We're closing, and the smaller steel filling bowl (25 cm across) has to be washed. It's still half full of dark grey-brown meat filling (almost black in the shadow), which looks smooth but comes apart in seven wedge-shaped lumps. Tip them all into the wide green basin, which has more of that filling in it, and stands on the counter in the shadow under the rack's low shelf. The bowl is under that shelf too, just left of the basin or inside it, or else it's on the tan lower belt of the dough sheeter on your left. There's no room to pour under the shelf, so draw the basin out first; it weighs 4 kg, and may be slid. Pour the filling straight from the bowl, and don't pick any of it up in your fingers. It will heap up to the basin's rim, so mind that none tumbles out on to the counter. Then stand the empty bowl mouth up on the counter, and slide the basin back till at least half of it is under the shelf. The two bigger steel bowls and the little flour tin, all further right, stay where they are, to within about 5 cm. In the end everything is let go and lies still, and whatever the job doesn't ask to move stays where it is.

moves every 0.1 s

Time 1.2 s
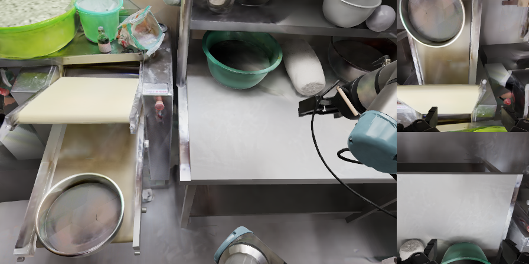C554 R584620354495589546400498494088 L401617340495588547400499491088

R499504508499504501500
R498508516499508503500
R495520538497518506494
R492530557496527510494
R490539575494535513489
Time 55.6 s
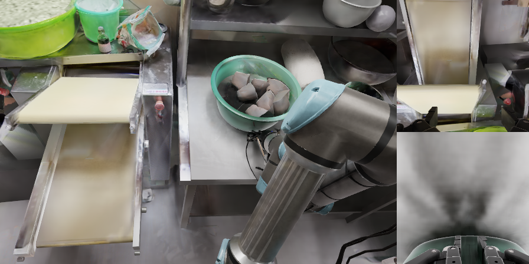C554 R583717408494569572400500492026 L401617340495588547400499491087

R499495512
R499495512
R499495512
R499495511
R499495511
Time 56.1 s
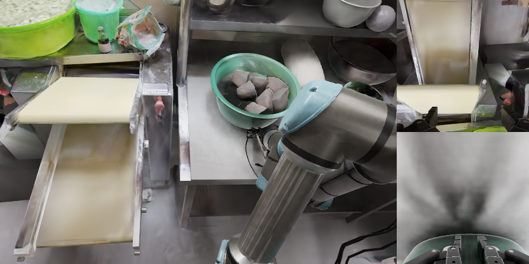C554 R583716411495569572400500492026 L401617340495588547400499491087

R499495511
R499495511
R498496511
R498496512
R498496512
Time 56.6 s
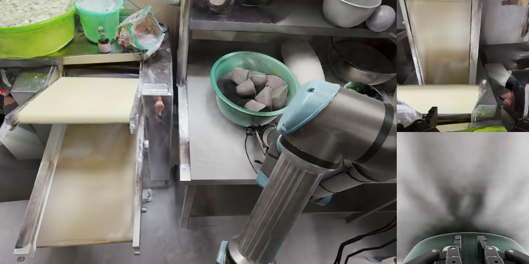C554 R583716414495569572400500492026 L401617340495588547400499491087

R498496512
R499496511
R499496511
R499496511
R499496511
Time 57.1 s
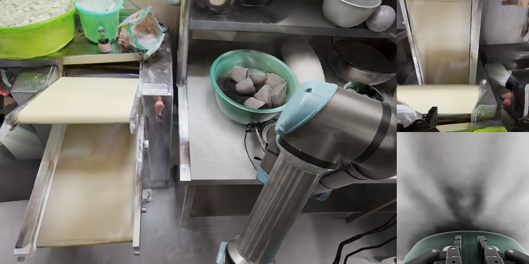C554 R582715417495569572400500492026 L401617340495588547400499491087

R499497511
R498497511
R498497511
R498497511
R498497512
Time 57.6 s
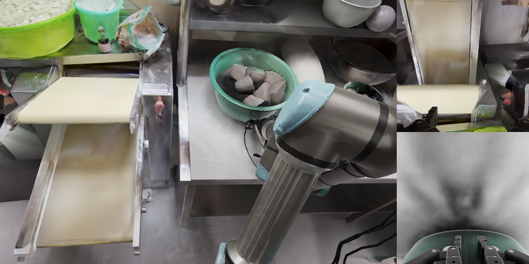C554 R582714420495569572400500492026 L401617340495588547400499491087

R498496512
R499496512
R499496512
R499496512
R498496513
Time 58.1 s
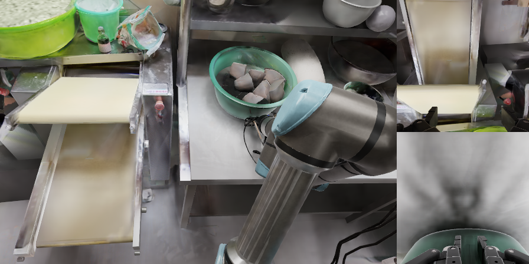C554 R581714424495569572400500492026 L401617340495588547400499491087

R498496513
R498496513
R498496513
R498496513
R498496514
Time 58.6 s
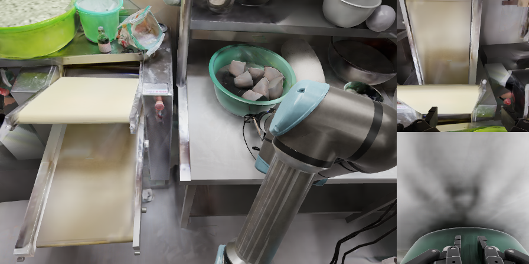C554 R581713427495569572400500492026 L401617340495588547400499491087

R498496514
R498496514
R498496514
R498496514
R498496513
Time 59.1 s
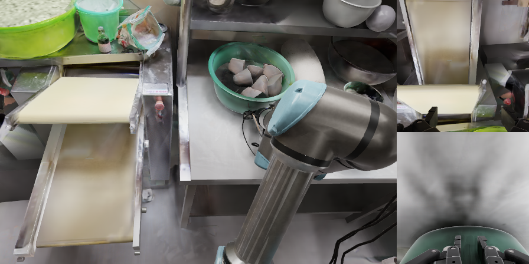C554 R581712431495569572400500492026 L401617340495588547400499491087

R498496513
R498496513
R498495514
R499495514
R499495514
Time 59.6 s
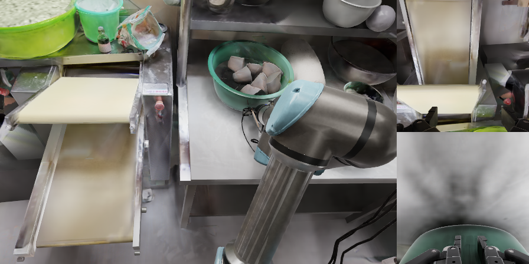C554 R580711434495569572400500492026 L401617340495588547400499491087

R499495514
R498496514
R498496513
R498496513
R498496513
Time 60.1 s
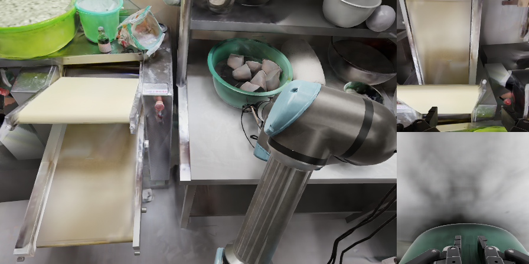C554 R580710438495569572400500492026 L401617340495588547400499491087

R498496514
R498496514
R498496514
R498496514
R498495514
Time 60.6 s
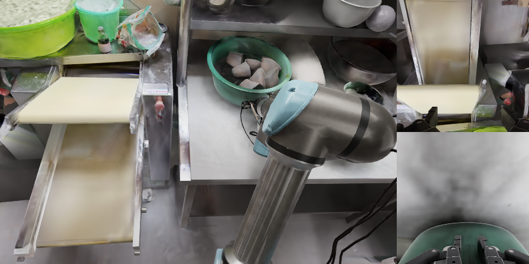C554 R579710442495569572400500492026 L401617340495588547400499491087

R498495514
R498496513
R498496513
R498496513
R498496514
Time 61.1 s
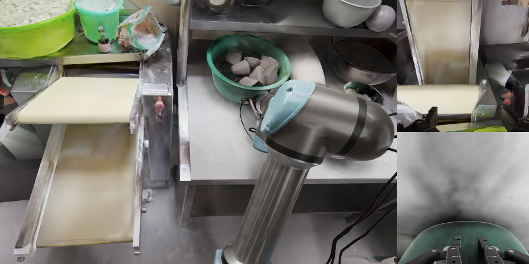C554 R579709446495569572400500492026 L401617340495588547400499491087

R498495514
R498495514
R498495514
R498496514
R498496514
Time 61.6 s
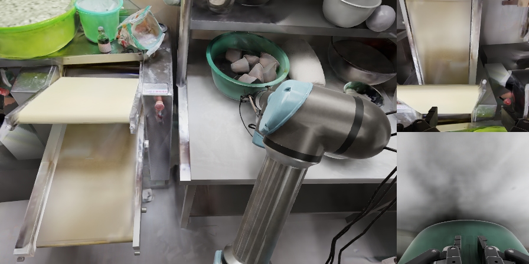C554 R578708449495569572400500492026 L401617340495588547400499491087

R498496513
R498496513
R498495513
R499496512
R499496511
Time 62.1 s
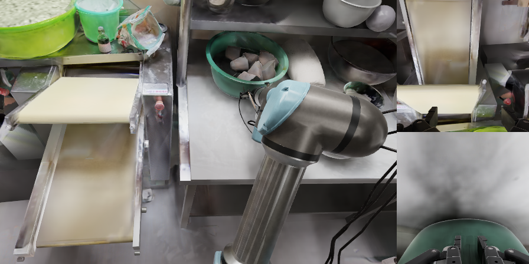C554 R578707453495569572400500492026 L401617340495588547400499491087

R499497508
R499497506
R500498504
R500498502
R500498502
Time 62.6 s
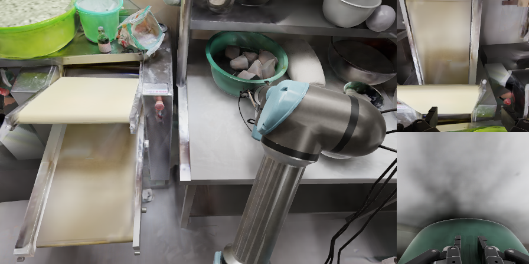C554 R578707454495569572400500492026 L401617340495588547400499491087

R500498501
R500498501
R500498501
R500498501
R500498501
R500498501
R500498501
R500498501
R500497497
R501496493
R502492481
R504489469
R505482455
R505476444
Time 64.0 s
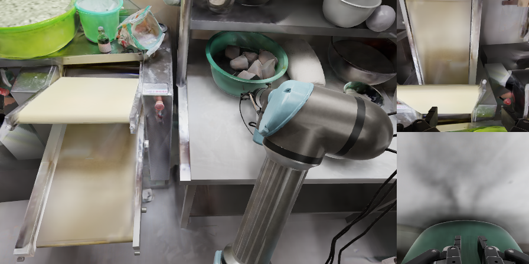C554 R578705448494569572400500492026 L401617340495588547400499491087

R502463436500500500521
R499452431500500500521
R495440430500500500540
R492432429500500500540
R491434435500500500540
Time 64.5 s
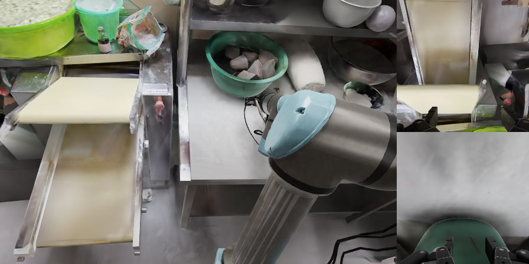C554 R577690428494569573400500492051 L401617340495588547400499491087

R490438442500500500535
R492451454500500500532
R494463465500500500521
R496476477500500500517
R498486486500500500509
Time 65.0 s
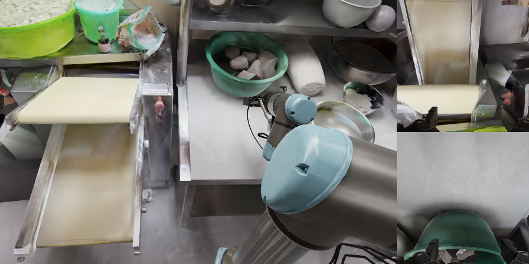C554 R574675416494568573400500492086 L401617340495588547400499491087

R499493493
R500497496
R500499498
hold
hold
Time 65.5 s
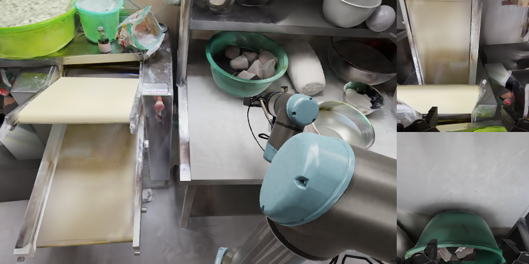C554 R574674414494569573400500492087 L401617340495588547400499491087

hold
hold
hold
hold
hold
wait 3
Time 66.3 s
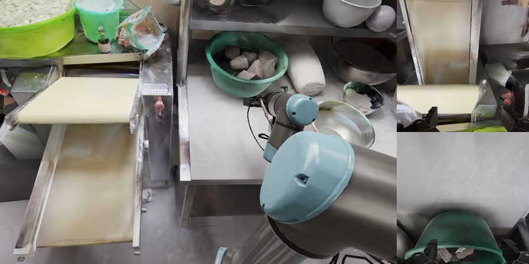C554 R574674414494569573400500492087 L401617340495588547400499491087

hold
hold
hold
hold
hold
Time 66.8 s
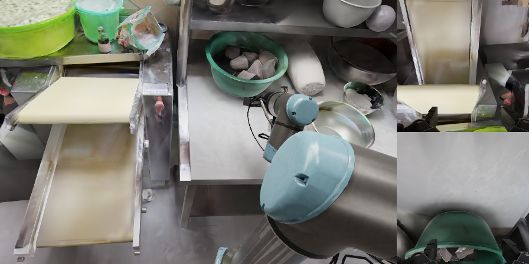C554 R574674414494568573400500492087 L401617340495588547400499491087

hold
hold
hold
hold
hold
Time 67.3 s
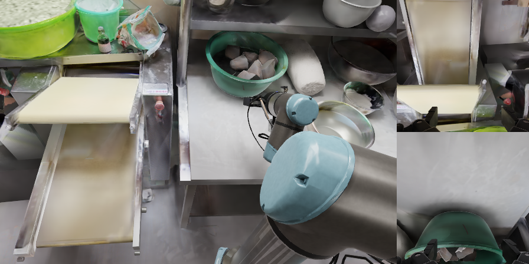C554 R574674414494568573400500492087 L401617340495588547400499491087

done
